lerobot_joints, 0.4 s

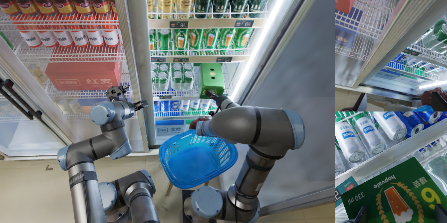R joints -94 -113 -132 33 110 -157, 597 -299 59, 83 27 -49, 0 87 49, 88. L joints -66 -46 -136 -58 65 -3, 378 108 202, 59 -21 -78, 21 -89 40, 87. Camera -135 -36 984, 54 0 -84, 3 -100 2
{"right_j1.pos": -94.5, "right_j2.pos": -113.2, "right_j3.pos": -131.6, "right_j4.pos": 33.3, "right_j5.pos": 109.5, "right_j6.pos": -157.4, "right_grip.pos": 100, "left_j1.pos": -65.8, "left_j2.pos": -45.5, "left_j3.pos": -136.4, "left_j4.pos": -58.0, "left_j5.pos": 64.6, "left_j6.pos": -3.0, "left_grip.pos": 99}

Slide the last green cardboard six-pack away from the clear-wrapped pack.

{"right_j1.pos": -96.2, "right_j2.pos": -117.4, "right_j3.pos": -122.2, "right_j4.pos": 27.0, "right_j5.pos": 114.2, "right_j6.pos": -161.8, "right_grip.pos": 100, "left_j1.pos": -66.0, "left_j2.pos": -45.6, "left_j3.pos": -136.4, "left_j4.pos": -57.8, "left_j5.pos": 64.6, "left_j6.pos": -3.1, "left_grip.pos": 100}
